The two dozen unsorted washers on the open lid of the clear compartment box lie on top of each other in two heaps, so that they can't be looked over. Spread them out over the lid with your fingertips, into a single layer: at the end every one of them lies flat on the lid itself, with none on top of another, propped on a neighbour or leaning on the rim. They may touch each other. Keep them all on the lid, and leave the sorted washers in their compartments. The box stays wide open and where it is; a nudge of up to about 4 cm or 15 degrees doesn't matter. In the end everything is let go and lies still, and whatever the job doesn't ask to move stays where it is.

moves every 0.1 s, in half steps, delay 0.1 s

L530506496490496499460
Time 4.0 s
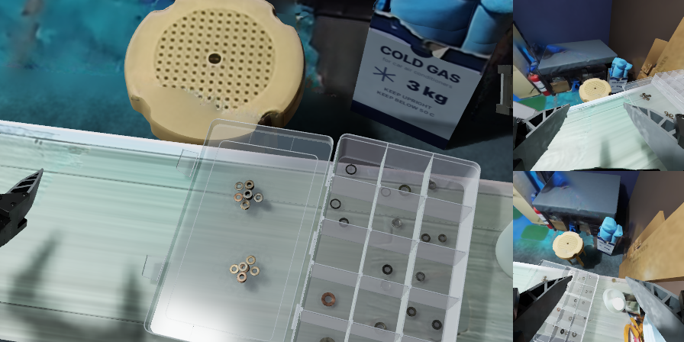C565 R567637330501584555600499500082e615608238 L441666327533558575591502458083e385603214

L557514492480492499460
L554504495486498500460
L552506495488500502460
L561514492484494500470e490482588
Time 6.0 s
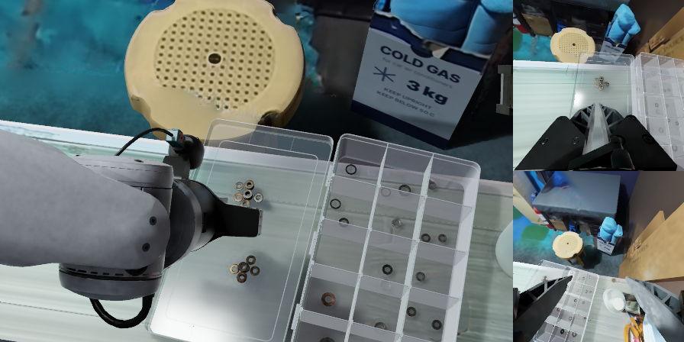C565 R567637330501584555600499500082e615608238 L493687320520590538598485484006e419578293

L518520496e549480522
L510514501
L508510501
L508512499
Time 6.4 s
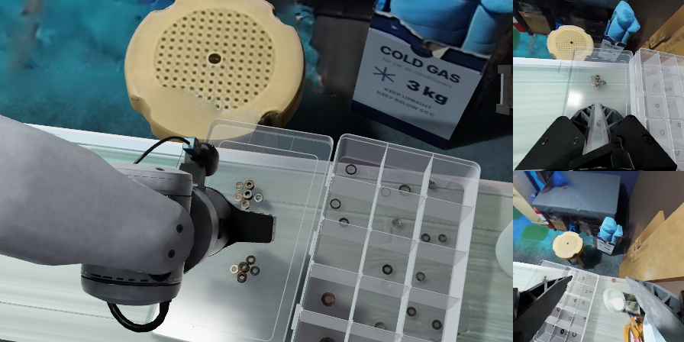C565 R567637330501584555600499500082e615608238 L495690319520590538598485484006e425577296

L508512497e534486510
L510510497e538482511
L506508501
L504506501
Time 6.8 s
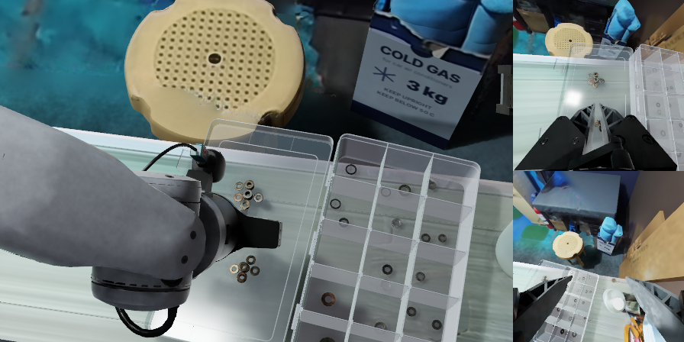C565 R567637330501584555600499500082e615608238 L497692319520590538598484484006e429576298

L502504500
Le512492502
Le512490502
hold
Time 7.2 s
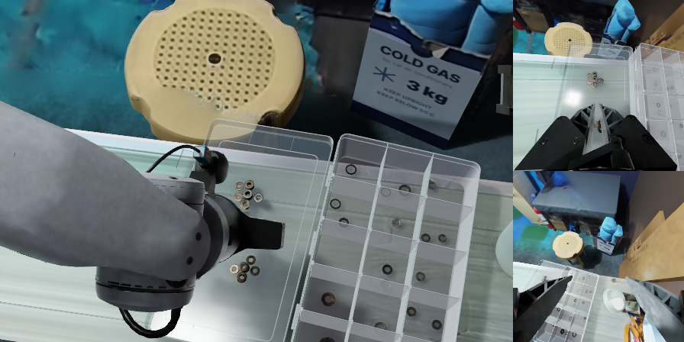C565 R567637330501584555600499500082e615608238 L497693319520590537598484484006e431576298

hold
hold
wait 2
L500512502
L501522504
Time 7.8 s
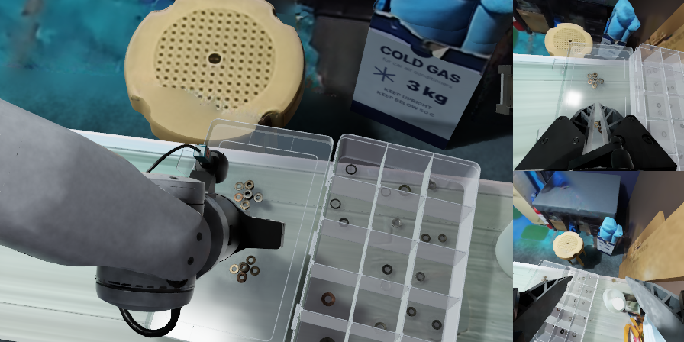C565 R567637330501584555600499500082e615608238 L497693319520590538598485484006e432575298

L500532502
L501534504e532508510
L500522502e533496508
L501518504
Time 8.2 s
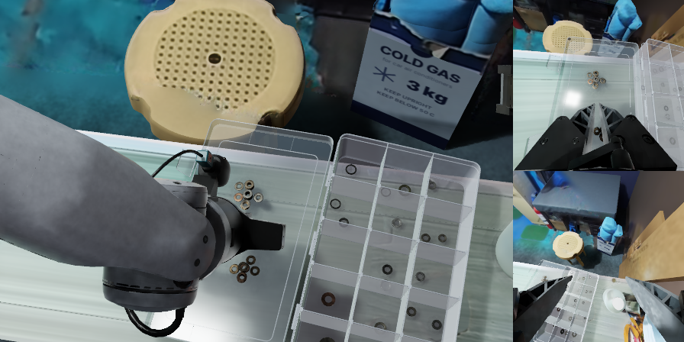C565 R567637330501584555600499500082e615608238 L497699320520590537598484485006e436578300

L503516510
L503516506
L503512506
L503508506e521496503
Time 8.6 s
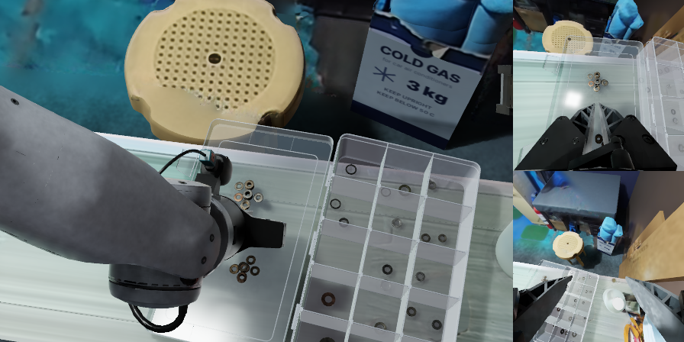C565 R567637330501584555600499500082e615608238 L498701322520590538598485485006e438579301

L503506506e521492503
L501502510
L502500512
L504500512
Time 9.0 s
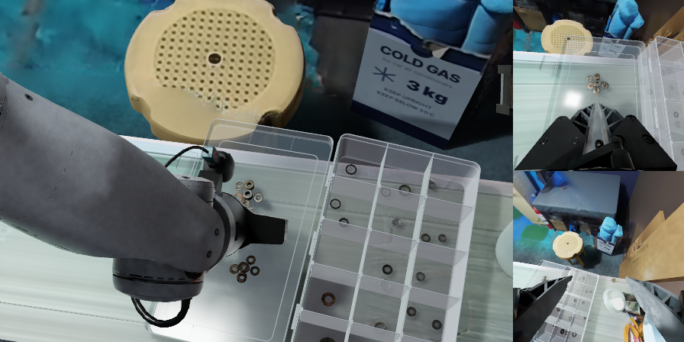C565 R567637330501584555600499500082e615608238 L498702324520590538598485484006e441578301

L503500508
L503500504
L502500498
hold
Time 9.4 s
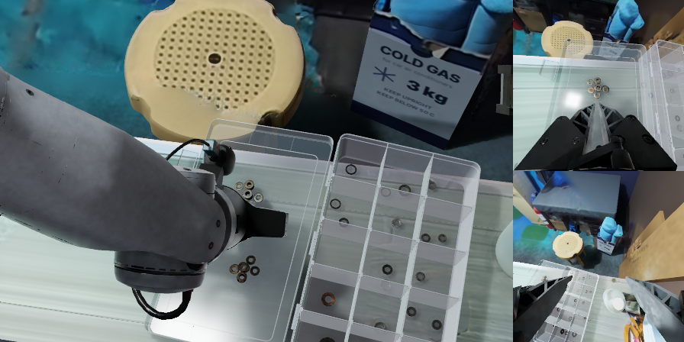C565 R567637330501584555600499500082e615608238 L498702325520590538598485484006e441578301

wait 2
L503500508
L505500520
L504500530
L504500528
L505502525
